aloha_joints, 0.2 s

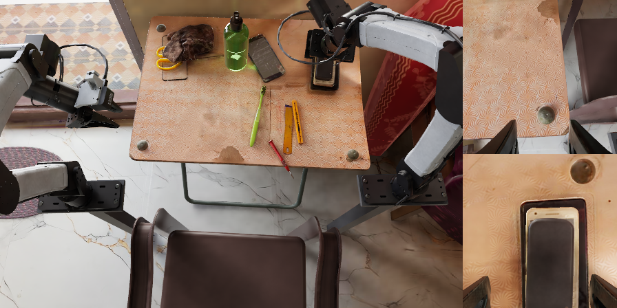R joints 32 101 70 -38 16 38, 358 -231 85, 43 -6 -90, -14 -99 0, 72. L joints 0 67 48 -78 44 99, 147 285 152, -7 -70 -71, -100 9 0, 37. Camera -219 15 886, 34 1 -94, -2 -100 -2
[0.008, 1.162, 0.843, -1.358, 0.774, 1.720, 0.37, 0.561, 1.763, 1.215, -0.668, 0.282, 0.656, 0.74]

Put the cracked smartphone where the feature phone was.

[0.008, 1.162, 0.843, -1.358, 0.774, 1.720, 0.36, 0.709, 1.737, 1.106, -0.398, 0.296, 0.479, 0.88]
